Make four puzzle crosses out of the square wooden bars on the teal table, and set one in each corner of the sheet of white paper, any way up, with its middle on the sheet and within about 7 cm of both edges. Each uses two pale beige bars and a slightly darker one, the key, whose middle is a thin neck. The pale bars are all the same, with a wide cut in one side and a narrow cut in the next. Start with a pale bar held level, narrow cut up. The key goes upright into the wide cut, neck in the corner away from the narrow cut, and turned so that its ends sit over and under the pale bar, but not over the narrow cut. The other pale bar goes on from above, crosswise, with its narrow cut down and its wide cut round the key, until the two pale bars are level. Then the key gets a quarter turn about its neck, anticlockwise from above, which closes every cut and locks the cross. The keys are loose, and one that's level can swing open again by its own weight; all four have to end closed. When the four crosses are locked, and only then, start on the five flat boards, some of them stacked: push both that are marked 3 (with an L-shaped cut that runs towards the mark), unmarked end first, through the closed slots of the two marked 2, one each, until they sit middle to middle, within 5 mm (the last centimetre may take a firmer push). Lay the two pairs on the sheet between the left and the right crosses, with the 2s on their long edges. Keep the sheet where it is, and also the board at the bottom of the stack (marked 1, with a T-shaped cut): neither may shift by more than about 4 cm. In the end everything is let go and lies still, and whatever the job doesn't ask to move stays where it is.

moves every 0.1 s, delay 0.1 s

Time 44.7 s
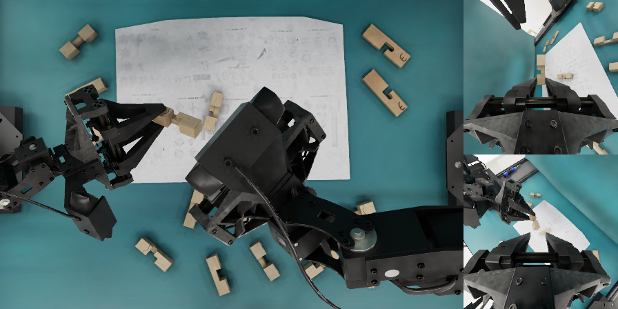C588 R495612261447570547567501574036 L475635268582538543501574433019

R504500504 L464553436453483513490
R504500503 L461550432456484514490
R503499502 L458546430459485515490
R502499502 L455544429462485516490
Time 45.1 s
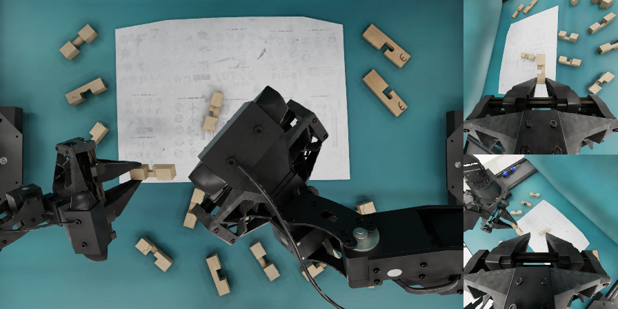C588 R495612261447570547568501574036 L461653247564571529510529405019

L465542446472489513490
L475542463482494509490
L487531484492498505490
L491521495498501503490
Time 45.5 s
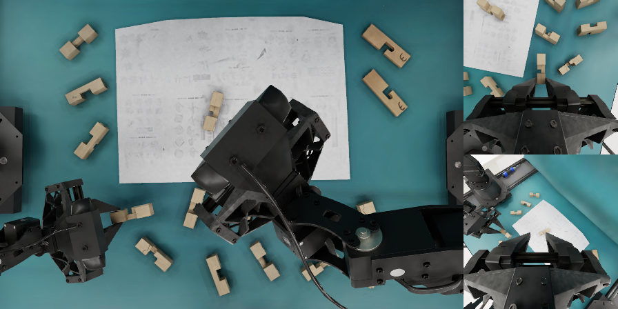C588 R496612261447570547568501574036 L450667229550586512522500403019

L494513499500503502490
L495511500500503501490
L495510501
L495508502
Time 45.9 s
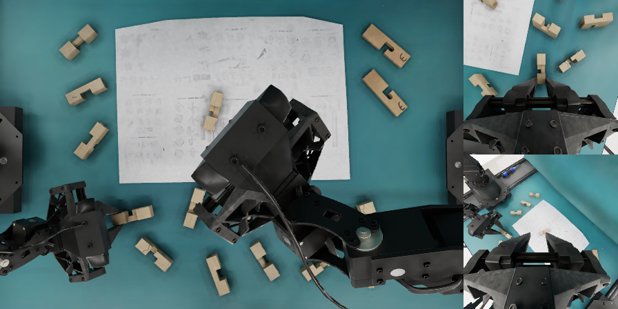C588 R496612261447570547568501574036 L449671228549586510522498403019

L495506501
L495505502
L495505502
L495504502
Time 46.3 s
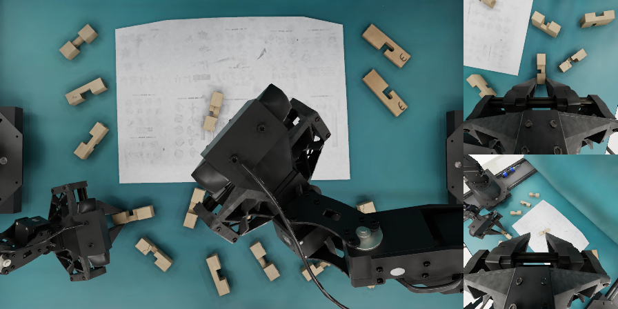C588 R496612261447570548568501574036 L449672228550586510522498402019

L495504502
L496502501
L497502501
L498501501
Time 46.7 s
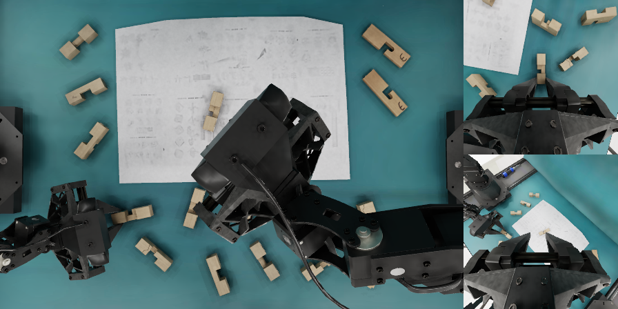C588 R496612261447570548568501573036 L449672229549586510521499402019

L498501501
L498501501
hold
L499501501500499501516
L499501501501500501516
L500500500500500500513
L502499499
